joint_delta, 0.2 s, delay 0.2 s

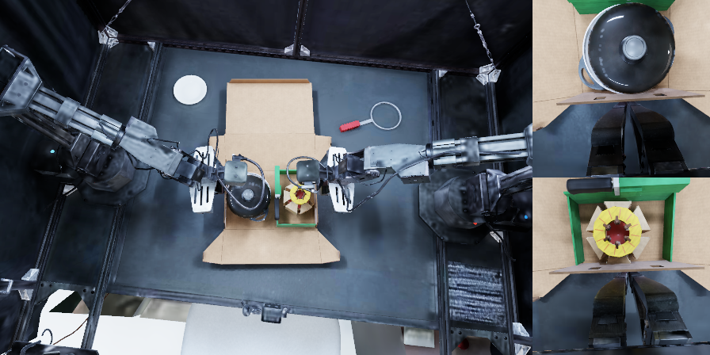R joints 1 -2 32 3 40 -7, -18 -92 82, -4 32 -95, 99 11 0, 0. L joints -12 -12 44 11 40 -27, -43 156 86, 4 -33 -94, -99 -12 0, 0. Camera -243 30 897, 29 2 -96, 10 -99 1

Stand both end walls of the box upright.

R511411475485599520500 L480407459489622502500
